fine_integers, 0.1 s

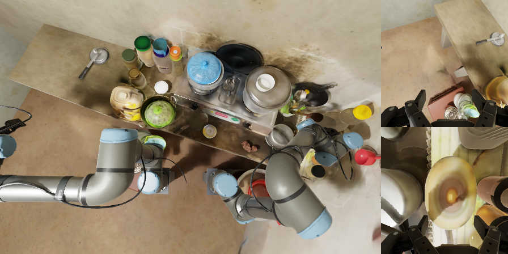R 207 -718 97, 0 1 -100, -38 -93 -1, 87. L 223 763 399, 35 19 -92, 71 -70 13, 88. Camera 73 -14 1192, 23 0 -97, 2 -100 0
20717,-71815,9654,-30767,5988,36,8737,22288,76285,39909,-27912,-12117,-6279,8760

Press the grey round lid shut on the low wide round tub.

20740,-71815,11469,-30948,6020,-1462,8760,22269,76303,39887,-27911,-12114,-6288,8760
